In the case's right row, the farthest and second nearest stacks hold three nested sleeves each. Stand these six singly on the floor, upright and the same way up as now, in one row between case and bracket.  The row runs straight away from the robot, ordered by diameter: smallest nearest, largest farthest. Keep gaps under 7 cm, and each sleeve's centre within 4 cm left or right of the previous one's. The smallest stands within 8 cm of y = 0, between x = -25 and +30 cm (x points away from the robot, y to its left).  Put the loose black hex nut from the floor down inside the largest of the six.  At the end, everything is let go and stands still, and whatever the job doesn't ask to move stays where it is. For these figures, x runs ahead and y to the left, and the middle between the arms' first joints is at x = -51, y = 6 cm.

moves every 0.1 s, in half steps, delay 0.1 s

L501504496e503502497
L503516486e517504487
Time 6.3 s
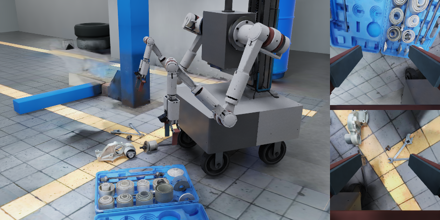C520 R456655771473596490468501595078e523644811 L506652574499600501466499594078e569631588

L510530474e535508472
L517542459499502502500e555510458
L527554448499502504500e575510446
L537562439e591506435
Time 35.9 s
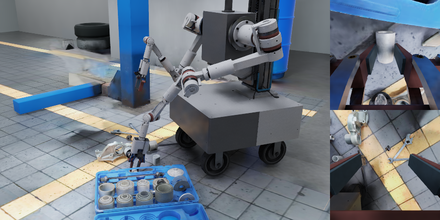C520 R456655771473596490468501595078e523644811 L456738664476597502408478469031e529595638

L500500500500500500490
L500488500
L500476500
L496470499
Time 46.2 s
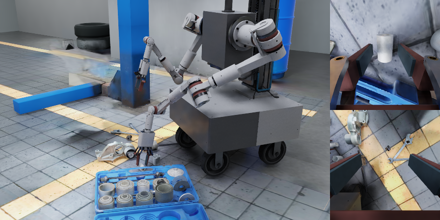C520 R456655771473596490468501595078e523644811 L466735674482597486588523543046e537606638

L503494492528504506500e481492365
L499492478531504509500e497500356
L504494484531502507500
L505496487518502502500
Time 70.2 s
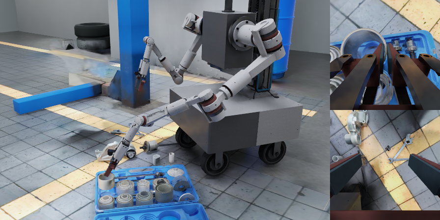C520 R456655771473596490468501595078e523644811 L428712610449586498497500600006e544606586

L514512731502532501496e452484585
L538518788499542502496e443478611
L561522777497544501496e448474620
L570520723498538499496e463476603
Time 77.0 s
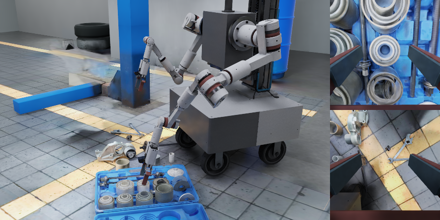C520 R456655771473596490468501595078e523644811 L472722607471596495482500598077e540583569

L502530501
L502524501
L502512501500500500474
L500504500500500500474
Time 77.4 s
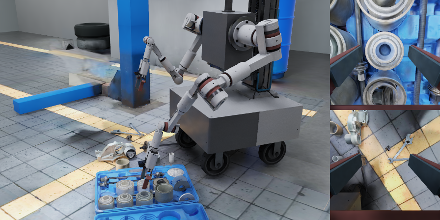C520 R456655771473596490468501595078e523644811 L472727608471596495482500598074e540586571

L501500498500500500481
L501498498500500500490
L501496498500498500490
L500498500500498500490
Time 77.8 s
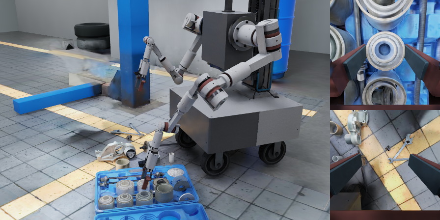C520 R456655771473596490468501595078e523644811 L473728608471596495482500598062e540586571

L500490500
L498480499
L496472499
L496470499
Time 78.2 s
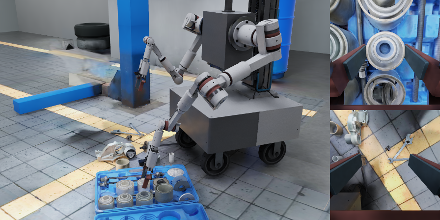C520 R456655771473596490468501595078e523644811 L473724608472596494482500598062e540584570

L498470499
L498470499
L498470499
L498482499
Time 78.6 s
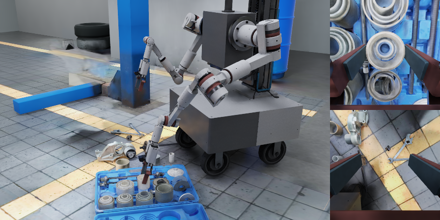C520 R456655771473596490468501595078e523644811 L473719608472596494482500598062e540580568

L500482500
L500474500
L498470499
L498470499
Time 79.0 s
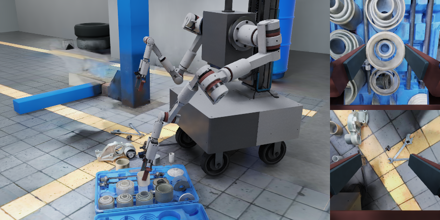C520 R456655771473596490468501595078e523644811 L473714608472596494482500598062e540577566

L498470499
L498482499
L498484506
L498478512
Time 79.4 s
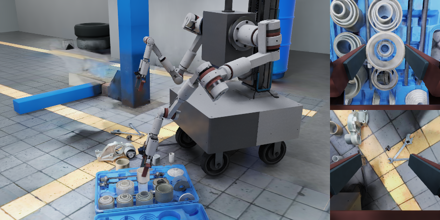C520 R456655771473596490468501595078e523644811 L473710608472596494482500598062e540573564

L495474515
L496480511
L498490506
hold
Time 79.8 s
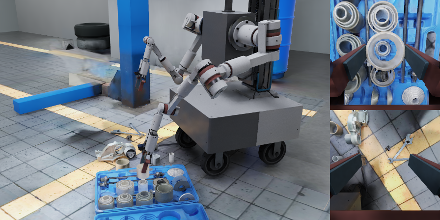C520 R456655771473596490468501595078e523644811 L472706609472596494481500598062e539571564

hold
hold
L491504514500504500490e494508511
L471516551497514501490e481530540
L452530604495524502490e468558578
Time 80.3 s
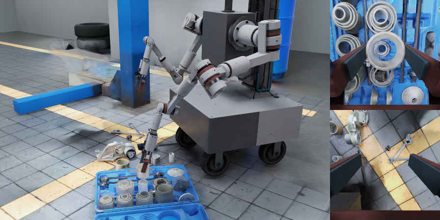C520 R456655771473596490468501595078e523644811 L471706612471596494484501599062e538573568

L445540657497532503490e462580610
L453544694500534500490e468590631
L472540707503532499490e481590640
L491532701505526498490e492578633
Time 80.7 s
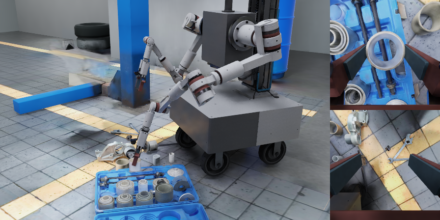C520 R456655771473596490468501595078e523644811 L460714644469595499507503600062e532587588

L507524664506520496490e502560611
L511514604503512497490e505538570
L505506540e502516529
L501502509
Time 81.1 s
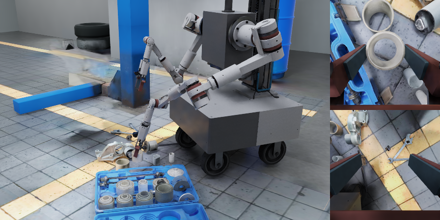C520 R456655771473596490468501595078e523644811 L460718673472596506520500598062e532599608

hold
hold
hold
hold
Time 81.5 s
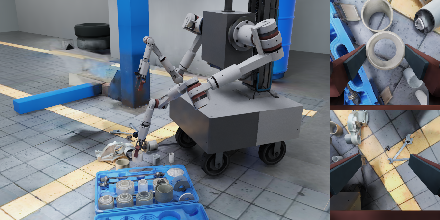C520 R456655771473596490468501595078e523644811 L461718673472596505520501598062e532599609

hold
L502512501
L506524502
L506522500
L501522509
L495522515
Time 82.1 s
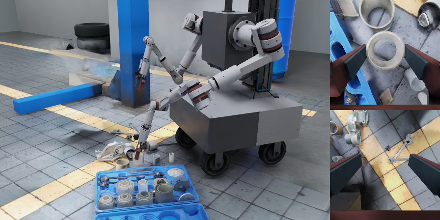C520 R456655771473596490468501595078e523644811 L461722673472596505519501598062e533601610

L496522518
L496522518
L496524518
L496524518
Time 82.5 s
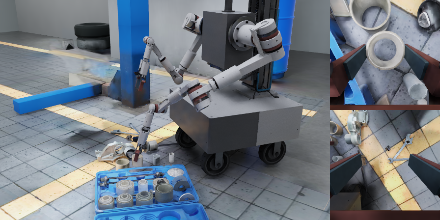C520 R456655771473596490468501595078e523644811 L460727676472596505520501598062e534604617

L498516512
L498516510
L497520509
L499522508
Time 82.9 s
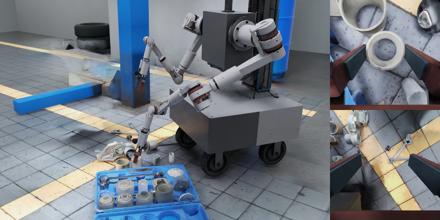C520 R456655771473596490468501595078e523644811 L459731678472596505520501598062e535606623

L501518504
L499514502
L500506500500500500517
L502502501500500500517
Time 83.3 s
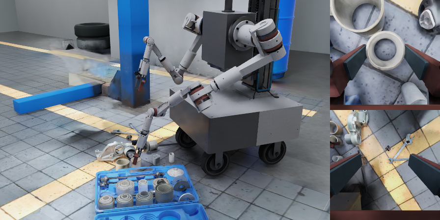C520 R456655771473596490468501595078e523644811 L458733679471596505519501598063e537608627

L500502500500500500514
hold
hold
hold
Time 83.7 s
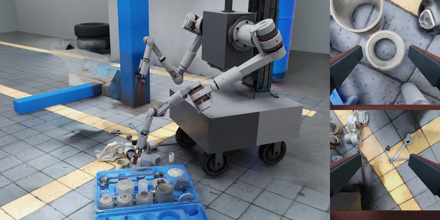C520 R456655771473596490468501595078e523644811 L458734679471596505519501598077e537608627

hold
L500488500
L500476500
L498470499e494492470
L499470497e495492473
L500478500
